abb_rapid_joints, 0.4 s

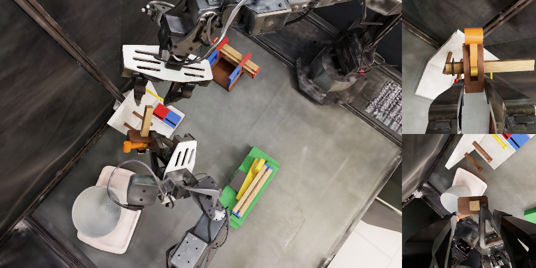R joints -35 9 -18 10 67 98, 264 -24 291, 16 50 -85, -65 -59 -48, 45. L joints 6 13 8 68 70 -151, 229 36 213, 88 -12 -46, 23 -74 64, 24. Camera 97 35 766, 12 -14 -98, -77 -64 0
T_ROB_R: MoveAbsJ [-34.6,9.4,-17.7,10.0,66.9,97.9], vmax, fine, tool0;
T_ROB_R: g_MoveTo 44.8;
T_ROB_L: MoveAbsJ [5.6,13.3,8.1,68.4,69.5,-150.9], vmax, fine, tool0;
T_ROB_L: g_MoveTo 23.6;

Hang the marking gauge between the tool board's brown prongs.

T_ROB_R: MoveAbsJ [-33.6,11.6,-17.4,9.5,64.5,98.4], vmax, fine, tool0;
T_ROB_R: g_MoveTo 44.3;
T_ROB_L: g_MoveTo 0.0;
